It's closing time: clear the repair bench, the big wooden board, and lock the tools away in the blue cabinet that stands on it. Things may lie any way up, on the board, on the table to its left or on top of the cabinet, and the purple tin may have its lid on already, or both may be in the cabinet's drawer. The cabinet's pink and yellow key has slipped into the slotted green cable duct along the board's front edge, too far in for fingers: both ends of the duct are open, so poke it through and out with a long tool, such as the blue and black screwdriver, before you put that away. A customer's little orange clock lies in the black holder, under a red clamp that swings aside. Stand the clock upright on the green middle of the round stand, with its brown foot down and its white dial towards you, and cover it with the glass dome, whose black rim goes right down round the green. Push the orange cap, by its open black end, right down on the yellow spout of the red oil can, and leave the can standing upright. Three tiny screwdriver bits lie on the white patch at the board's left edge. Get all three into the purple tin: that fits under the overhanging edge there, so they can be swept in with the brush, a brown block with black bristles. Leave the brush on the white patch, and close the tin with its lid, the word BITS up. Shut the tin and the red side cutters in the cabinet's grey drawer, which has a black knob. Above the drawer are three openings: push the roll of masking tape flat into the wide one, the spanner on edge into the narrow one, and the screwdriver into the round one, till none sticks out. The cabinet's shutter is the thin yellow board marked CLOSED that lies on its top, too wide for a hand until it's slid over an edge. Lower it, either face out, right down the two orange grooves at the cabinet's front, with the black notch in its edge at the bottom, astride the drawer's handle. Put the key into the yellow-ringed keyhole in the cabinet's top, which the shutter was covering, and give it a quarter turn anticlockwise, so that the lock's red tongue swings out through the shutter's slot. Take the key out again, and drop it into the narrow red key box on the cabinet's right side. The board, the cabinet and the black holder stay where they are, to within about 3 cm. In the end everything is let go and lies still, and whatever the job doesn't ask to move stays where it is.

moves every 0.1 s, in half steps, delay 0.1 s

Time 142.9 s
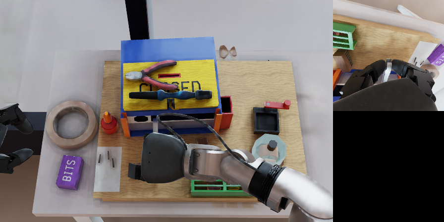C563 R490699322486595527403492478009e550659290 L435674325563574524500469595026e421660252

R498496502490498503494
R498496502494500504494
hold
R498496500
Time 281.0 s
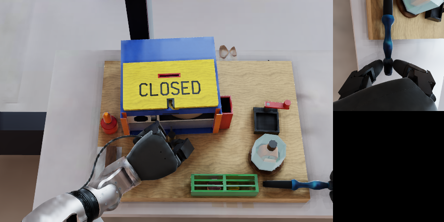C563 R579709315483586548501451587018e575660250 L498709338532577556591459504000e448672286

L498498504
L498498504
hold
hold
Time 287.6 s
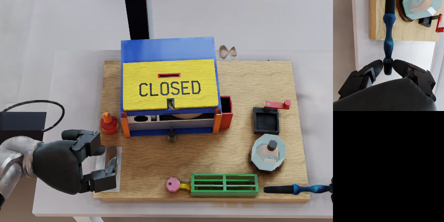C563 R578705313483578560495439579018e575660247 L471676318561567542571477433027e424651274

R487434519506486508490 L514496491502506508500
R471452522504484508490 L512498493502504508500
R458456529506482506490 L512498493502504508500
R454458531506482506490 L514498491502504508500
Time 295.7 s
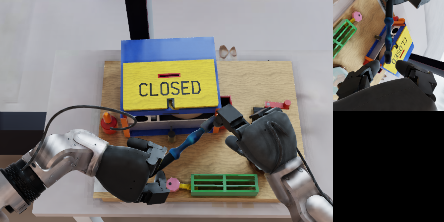C563 R521669328447568550449427545029e573660264 L492681314542583537564502423013e430652284

R500500500500500500505
R500500500500500500505
R498498500500500500505
R540504496481512511505 L494514472496476494491
R582508491461524520505 L487528445489454489491
R607508488448532529505 L490530440489440483491
R610500489448532533505 L500518458493440478491
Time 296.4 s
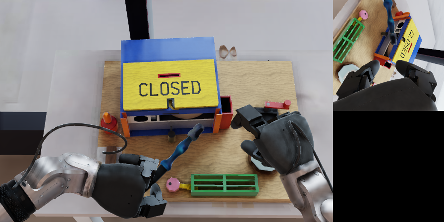C563 R530671327448572545458432561030e575657260 L488687308536585539577496437013e426654277

R612502493446534533500 L495522480493436480491
R616500493446534533500 L490524493493434480491
R614500493446534533500 L489526511493434482491
R618502493446536533500 L487530523493436482491
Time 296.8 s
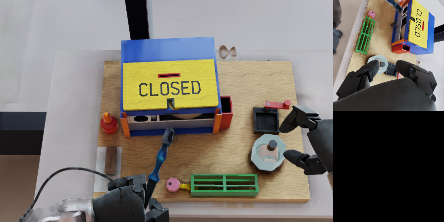C563 R550673324443576531485453587030e578649253 L486692304528585545595484473013e423658266

R578498497467524522500 L490532531493450488491
R540496500487512511500 L490538535494464492491
R510496499 L495528520498482498491
R506498500 L498518504498492500491
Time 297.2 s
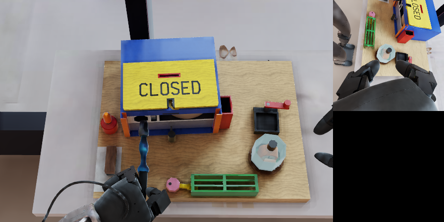C563 R562674324438574525500469595030e579646252 L485697310521585549597475502013e425665263

R504498500 L502506496
R504498500 L506504492
R504498500 L506504492
L506504492
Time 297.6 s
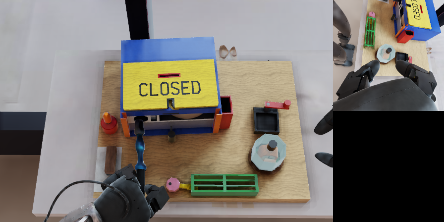C563 R562674324438574525501469595030e579646252 L484698311519585549597476505013e426666263

L506502494
L504502496
L502500496
hold
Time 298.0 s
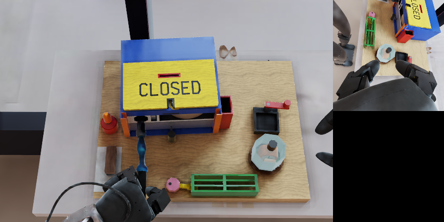C563 R562673324438574525501469595030e579646252 L484699310519585549597476504013e426667262

hold
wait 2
L498500508
L497500516
L497502524
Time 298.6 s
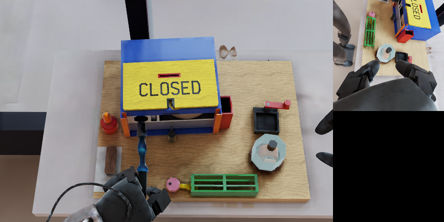C563 R562673324438574525501469595030e579646252 L485699310519585549597476504013e426667263

L497504524
L497502524
L497500524
L498500528
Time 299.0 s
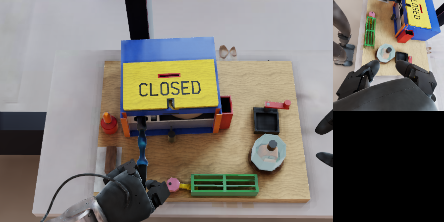C563 R562673324438574525501469595030e579646252 L484699314519585549597477503013e427667265

L498500532
L496498540
L495498544
L495498548
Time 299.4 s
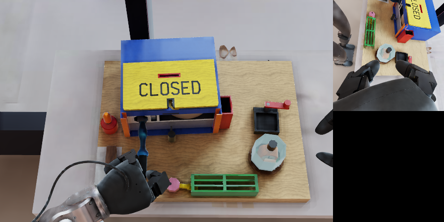C563 R562673324438574525501469595030e579646252 L484699319519585549597477503013e428667268

L495498548
L495498548
L495498548
L493498551
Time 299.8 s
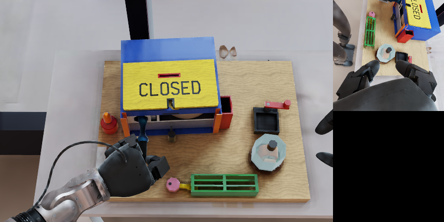C563 R562673324438574525501469595030e579646252 L484699326519585549597477502013e430667273

L493496551
L494496534
L496496530
L498496530
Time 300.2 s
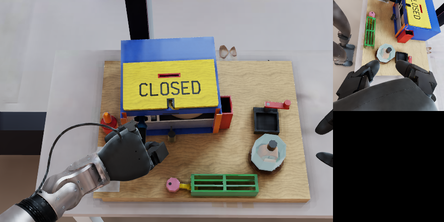C563 R562673324438574525501469595030e579646252 L484700333519585549597477503013e433667277

L500494534
L497496522
L495494520
L497492520
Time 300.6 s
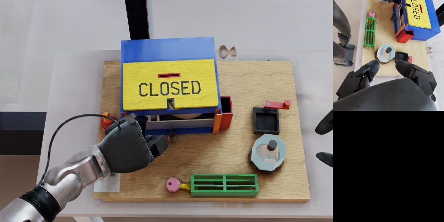C563 R562673324438574525501469595030e579646252 L483700336519585548597477503013e435667280

L497492524
L497492524
L499492524
L499492520
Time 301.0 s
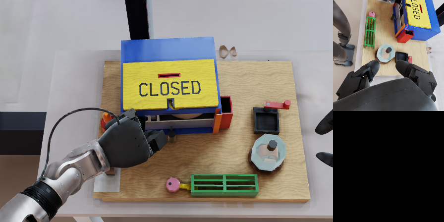C563 R562673324438574525501469595030e579646252 L483700339519585549597477503013e436667281

L499492514
L499492510
L500492508
L500492508
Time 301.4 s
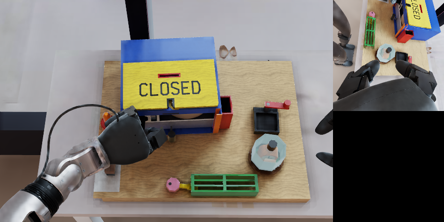C563 R562673324438574525501469595030e579646252 L483700340519585548597477503013e437667282

L500492508
L500492506
L500494504
L500496504
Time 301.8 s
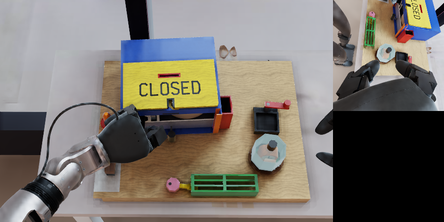C563 R562673324438574525501469595030e579646252 L483700341519586548597476504013e437667282

L500496502
hold
hold
hold
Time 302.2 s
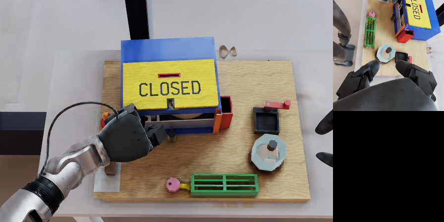C563 R562673324438574525501469595030e579646252 L483699341519585548597476504013e437667283

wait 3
L498500500500500500519
L498500500500500500519
L498500500500500500515
L500502500500500500510
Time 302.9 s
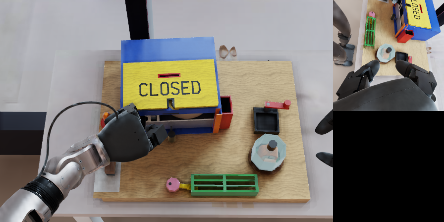C563 R562673324438574525501469595030e579646252 L483699341519585549597476504018e437667282

L500492474504498500508
L501480450508494498507
L505484454525482486500
L507490480545470479500
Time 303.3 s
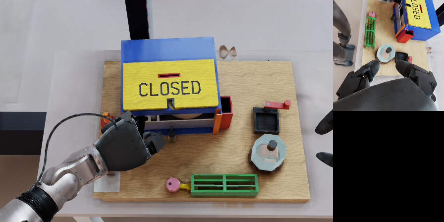C563 R562673324438574525501469595030e579646252 L482698336519584551596474507021e434668278

L500496498557462479483
L496498502557464481483
L492502500559462480483
L492510496559460480491
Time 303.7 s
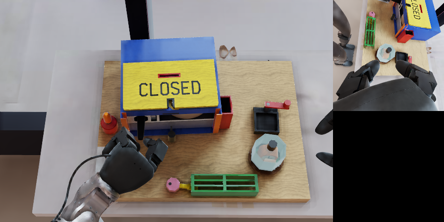C563 R562673324438574525501469595030e579646252 L483699334517563576588456517008e439678269

L494508494539472490500
L496506494520488501500
L500502494506500506500
L510504491
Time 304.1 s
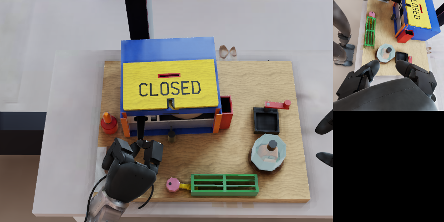C563 R562673324438574525501469595030e579646252 L481699335506544589581446521000e447684266

L514506491500506504500
L512506491
L512506491
L508504494
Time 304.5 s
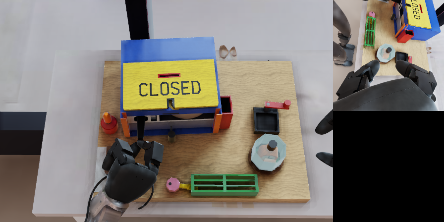C563 R562673324438574525501469595030e579646252 L482699334507544590582447520000e447684266

L506502496
hold
hold
L500500506
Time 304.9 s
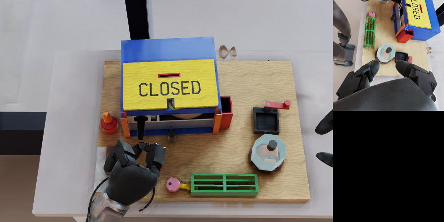C563 R562673324438574525501469595030e579646252 L482699334508544589583447519000e448684266

L499500512
L499500514
L495500516
L495500518
L495500516e499492522
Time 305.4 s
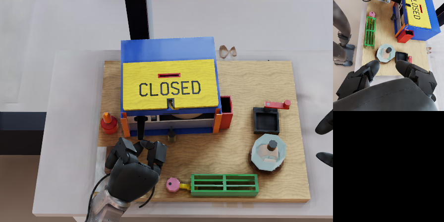C563 R562673324438574525501469595030e579646252 L483699335508544589583448518000e448684268

L495500516e499490522
L493502516
L495502514
L495500516
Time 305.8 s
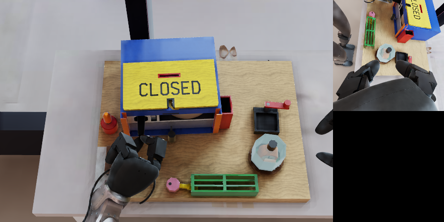C563 R562673324438574525501469595030e579646252 L483699338509544589583448518000e448683271

L495500518
L495500516
L493500518
L493500520
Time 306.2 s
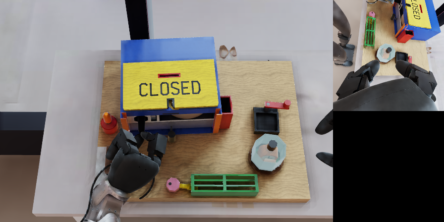C563 R562673324438574525501469595030e579646252 L483700339509544589583448517000e449683272

L493498518
L493500518
L493498520
L491498519
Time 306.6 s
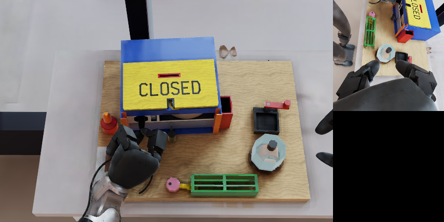C563 R562673324438574525501469595030e579646252 L483700342509544589583448517000e451682274

L491498519498496496500
L493498520
L493498518
L493498518
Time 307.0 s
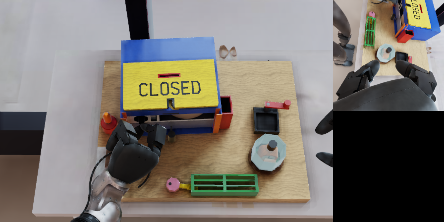C563 R562673324438574525501469595030e579646252 L483700344509545589583447518000e452682276

L493498520
L495496518
L493498512
L494498506
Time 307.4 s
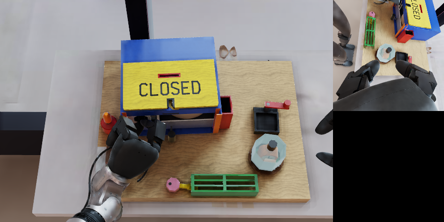C563 R562673324438574525501469595030e579646252 L483700346509545589583447518000e453681277

L494496506
L496494506
L496494506
L496496506
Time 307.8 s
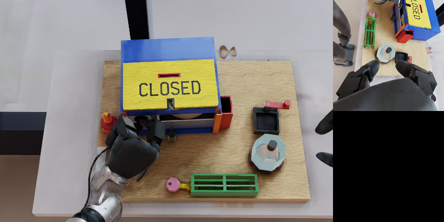C563 R563673324438574525501469595030e579646252 L482700347508545589583447519000e454681277

L496498504
hold
hold
hold
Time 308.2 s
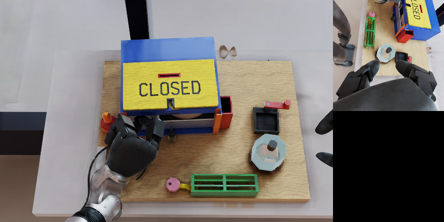C563 R563673324438574525501469595030e579646252 L482700347508545589582447519000e453681277

L505486478494498500500
L509472455490496501500
L530436462474494500500
L549406483460490498500
L563406510446488497500
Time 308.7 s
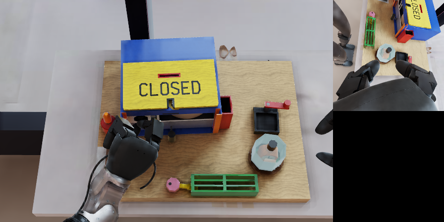C563 R563673324438574525501469595030e579646252 L483691344502558581580450534000e447678277

L558426529440484498500
L549456555436482498500
L541476576434478498500
L527508587440480500500
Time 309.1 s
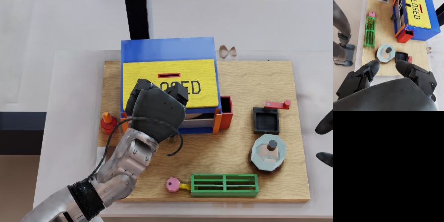C563 R563673324438574525501469595030e579646252 L494679351497580560576463553000e450670288

L513534589446480501500
L501548558466488500500
L484556531482488501500
L485534509496494500500
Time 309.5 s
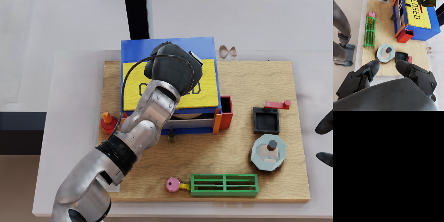C563 R563673324438574525501469595030e579646252 L498684363492593536571480567000e464661297

L494510504
L496498504
L498498504
L498498502
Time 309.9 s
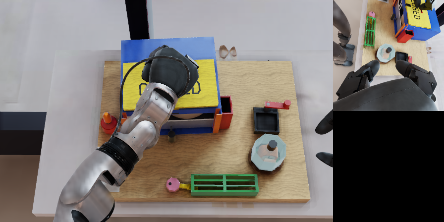C563 R563673324438574525501469595030e579646252 L497687364492593535570480568000e465662297

hold
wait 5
L500502500
L500506500
L500508500
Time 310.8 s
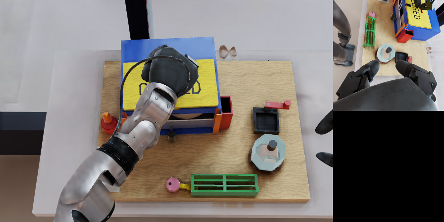C563 R563673324438574525501469595030e579646252 L497687364492593535570480568000e465662297

L500512492
L501512482
L502510472
L504510468
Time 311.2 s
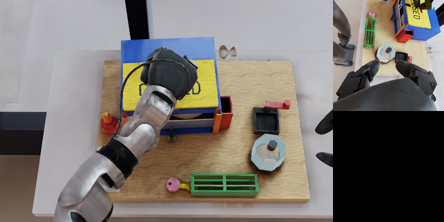C563 R563673324438574525501469595030e579646252 L497687363493593537569478569000e464663296

L504512468
L506512472
L503512476
L503512478496502504500
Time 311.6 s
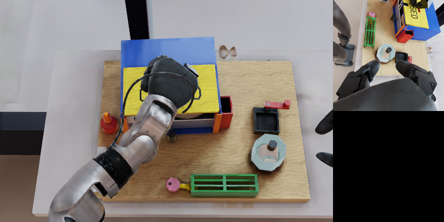C563 R563673324438574525501469595030e579646252 L497687359493593537569478568000e461666294

L503512478
L503512478
L501512482
L501512488
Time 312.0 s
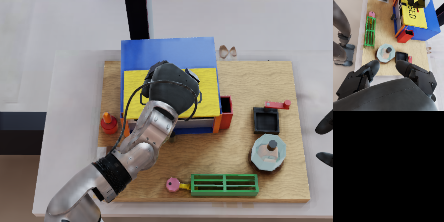C563 R563673324438574525501469595030e579646252 L497687356493593537570478568000e460667293

L500512492
L500514494
L500514494
L500500500500500500500
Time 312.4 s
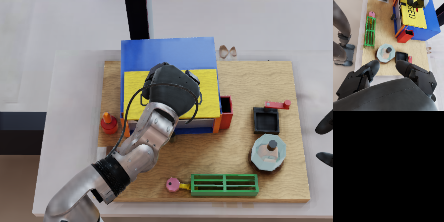C563 R563673324438574525501469595030e579646252 L498687355493593537570478568000e459667293

hold
hold
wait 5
L496478492509500489500
L491456486519500479500
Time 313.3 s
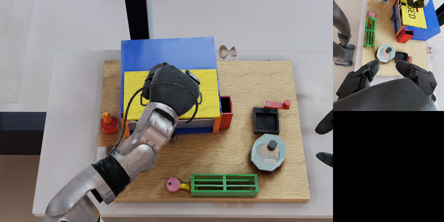C563 R563673324438574525501469595030e579646252 L497687355494593537570478568000e459668292

L489452477534500462500
L486452475545500451500
L482460473549500447514
L481460477549500449510
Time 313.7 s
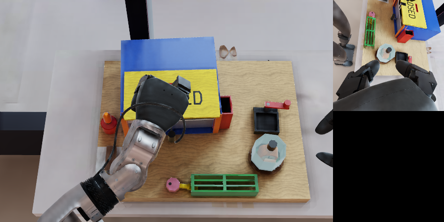C563 R563673324438574525501469595030e579646252 L495683350513585551562453563000e453674286

L483468479545498453526
L483476479541498455524
L482486475543500449520
L482492471547502445514
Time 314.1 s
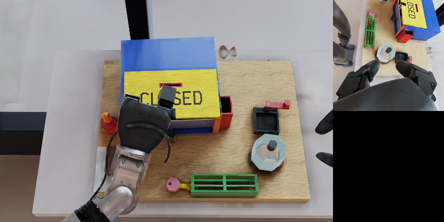C563 R563673324438574525501469595030e579646252 L492680346533563570544424547015e452681277

L480504469549500443510
L478516467547500445507
L485514479530500464506
L493508490513500483506
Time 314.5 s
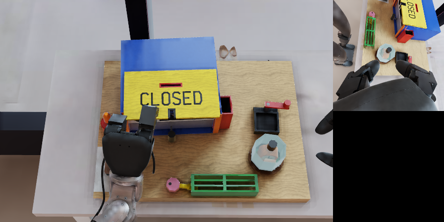C563 R563673324438574525501469595030e579646252 L488682341547529583516404524021e455686269

L500498496504502494505
L502500496502502498505
L504500496502502498505
L504500498500500498505
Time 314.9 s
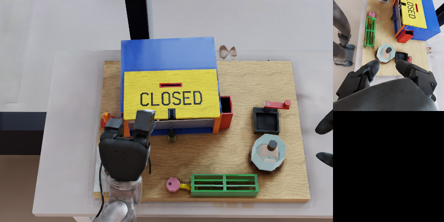C563 R563673324438574525501469595030e579646252 L487682340548523584512403520022e456686269

L504502498498500498505
L504502498498502500505
L502500498500502500505
L502500498500500500505
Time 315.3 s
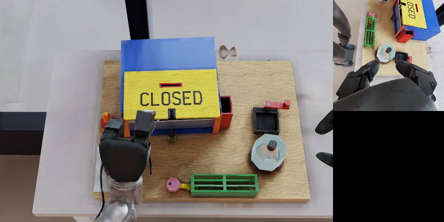C563 R563673324438574525501469595030e579646252 L488682340549523584512403520022e456686268

L500500500500500500505
L500500500502500500505
L502510474500500500505
L501520450500500500505
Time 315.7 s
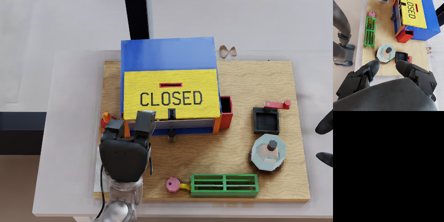C563 R563673324438574525501469595030e579646252 L488683339549523584511403520022e455686267

L503514456502500500505
L506510500506502502505
L506516530
L502526534
